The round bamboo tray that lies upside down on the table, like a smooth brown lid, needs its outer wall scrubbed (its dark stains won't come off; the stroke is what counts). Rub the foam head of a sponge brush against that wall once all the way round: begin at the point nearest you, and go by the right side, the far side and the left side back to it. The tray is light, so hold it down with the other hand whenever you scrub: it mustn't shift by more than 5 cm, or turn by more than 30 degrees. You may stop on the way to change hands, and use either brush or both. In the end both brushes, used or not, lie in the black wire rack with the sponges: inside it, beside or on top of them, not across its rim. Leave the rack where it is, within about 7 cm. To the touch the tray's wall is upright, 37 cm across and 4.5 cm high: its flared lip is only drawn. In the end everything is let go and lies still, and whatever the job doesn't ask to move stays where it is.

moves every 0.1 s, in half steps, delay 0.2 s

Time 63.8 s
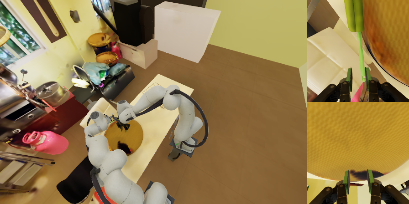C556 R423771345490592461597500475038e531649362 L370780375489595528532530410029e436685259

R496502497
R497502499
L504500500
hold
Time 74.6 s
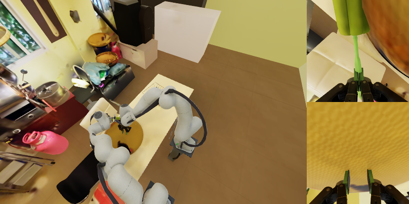C556 R423785343487590459597502474038e526656367 L367790384485594531508533406004e437700266

R560570501504496495500 L505500493
R560570501504496495500 L505502493
R560570501504496495500 L505502493
R560570501504496495500 L503502494
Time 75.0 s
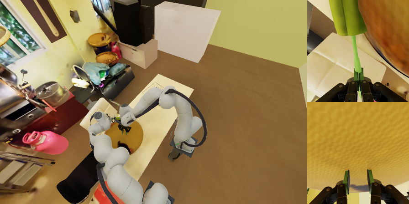C556 R423785343487590459597502474038e526656367 L367790383485594532506533406005e437699265

R560570501504496495500 L504504495
R560570501504496495500 L504504495
R560570501504496495500 L490502482495492498496
R560570501504496495500 L477502471492482498496
R560570501503496494500 L461500446489470497496
R560570501503496494500 L445498425485458497496
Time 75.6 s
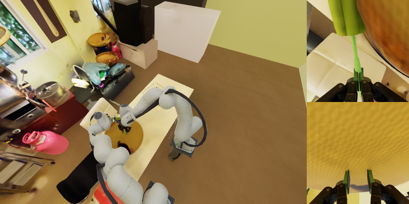C556 R423785343487590459597502474038e526656366 L367790383485594531507532406005e437698265

R560570501503496494500 L448494430487462498496
R560570501503496494500 L450492422487460498496
R560570501503496494500 L455492413486456496496
R560570501503496494500 L463494424489462497496
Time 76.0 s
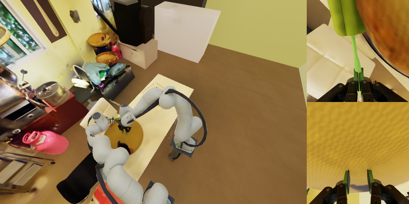C556 R423785343487590459597502474038e526656366 L361791375482595524521527406005e436696264

R560570501503496494500 L469492419492460493496
R560570501503496494500 L475494413494458489496
R560570501503496494500 L482494421496462489496
R560570501503496494500 L486492416496460489496
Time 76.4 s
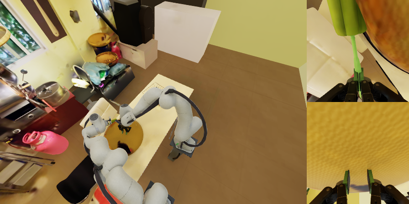C556 R423785343487590459597502474038e526656366 L355790362480597515540522411005e435691261

R560570501503496494500 L492492411495456487496
R560570501503496494500 L500492425496460489496
R560570501503496494500 L506490424496460489496
R560570501503496494500 L509488420496458489496
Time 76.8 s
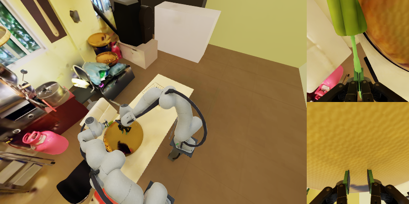C556 R423785343487590459597502474038e526656366 L351791351482598511555519419005e434687257

R560570501503496494500 L511488428496462489496
R560570501503496494500 L513488420496460489496
R560570501503496494500 L518488417496458489496
R560570501503496494500 L521488431497462490496
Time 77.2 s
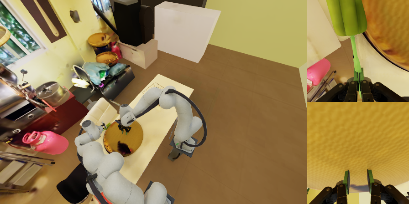C556 R423785343487590459597502474038e526656366 L351791339485599506570515430005e434681253

R560570501503496494500 L528488430497460490496
R560570501503496494500 L533488427498458488496
R560570501503496494500 L532488441499464489496
R560570501503496494500 L536486437499462489496
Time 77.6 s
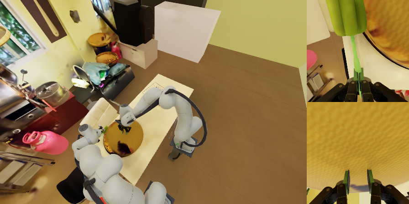C556 R423785343487590459597502474038e526656366 L352791326489599501582510444005e435675248

R560570501503496494500 L541486434497458490496
R560570501503496494500 L539484447498462492496
R560570501503496494500 L546482447498462492496
R560570501503496494500 L551482447501458493496
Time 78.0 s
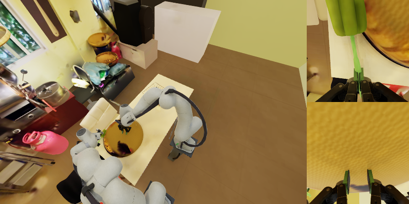C556 R423785343487590459597502474038e526656366 L356791314493600498591505459005e436669244

R560570501503496494500 L548482458502462495496
R560570501503496494500 L551482456503460496496
R560570501503496494500 L558482457503458496496
R560570501503496494500 L552482467504462498496
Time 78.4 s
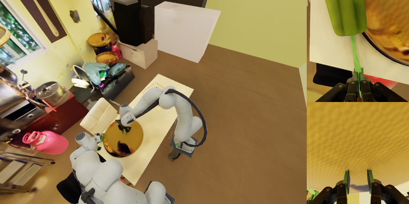C556 R423785343487590459597502474038e526656366 L362791303498600494597501477005e440662241

R560570501503496494500 L558482468504462500496
R560570501503496494500 L563482470505458502496
R560570501503496494500 L557482480505462502496
R560570501503496494500 L563480481506460503496
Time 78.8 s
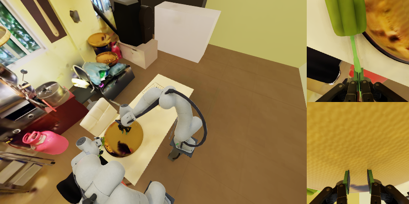C556 R423785343487590459597502474038e526656366 L370791292501600493600499495005e444656237

R560570501503496494500 L568478479505458504496
R560570501503496494500 L561480487505462504496
R560570501503496494500 L568478490505460504496
R560570501503496494500 L571478493506458503496
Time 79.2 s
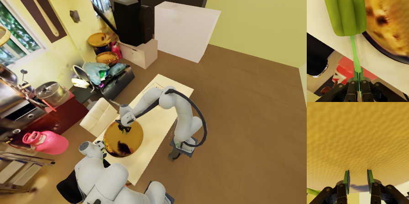C556 R423785343487590459597502474038e526656366 L379791284502600492599499514005e450650234

R560570501503496494500 L563480502506462503496
R560570501503496494500 L567480506505460504496
R560570501503496494500 L571478509506458506496
R560570501503496494500 L562478518506462506496
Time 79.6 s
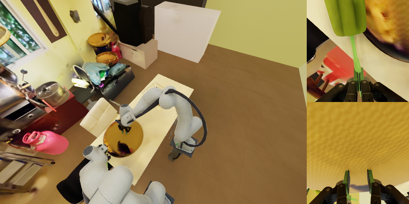C556 R423785343487590459597502474038e526656366 L391791277504600492595499532005e457645231

R560570501503496494500 L566478521506460506497
R560570501503496494500 L570478523506458506497
R560570501503496494500 L559478529507462505497
R560570501503496494500 L564476533508460507497
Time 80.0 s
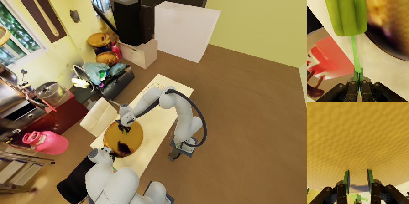C556 R423785343487590459597502474038e526656366 L404791272505600492586499551004e464641229

R560570501503496494500 L569476538508458507497
R560570501503496494500 L557476542507462508497
R560570501503496494500 L564474549507460508497
R560570501503496494500 L566474557507456508497
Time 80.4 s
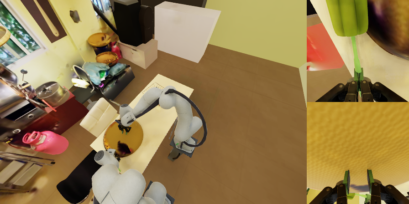C556 R423785343487590459597502474038e526656366 L415792270507600493577500564004e470638228

R560570501503496494500 L556474560508460507497
R560570501503496494500 L559476566509460509497
R560570501503496494500 L562476571509458509497
R560570501503496494500 L551474572509460509497
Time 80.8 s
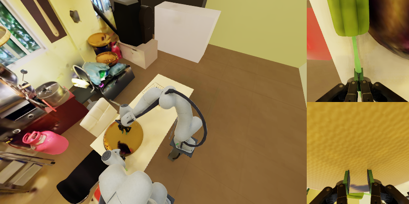C556 R423785343487590459597502474038e526656366 L428792270507599492564501577004e476636227

R560570501503496494500 L555474579509458509497
R560570501503496494500 L557474587509456509497
R560570501503496494500 L547474586511460508497
R560570501503496494500 L551474593511458508498
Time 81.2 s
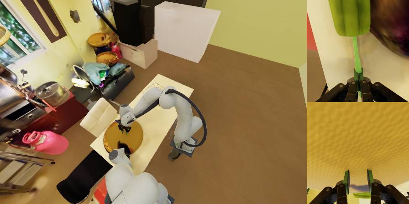C556 R423785343487590459597502474038e526656366 L441793273507599493546503589003e481635227

R560570501503496494500 L555474600511456508498
R560570501503496494500 L546474600511460508498
R560570501503496494500 L550474607511458508498
R560570501503496494500 L554474614511454508498
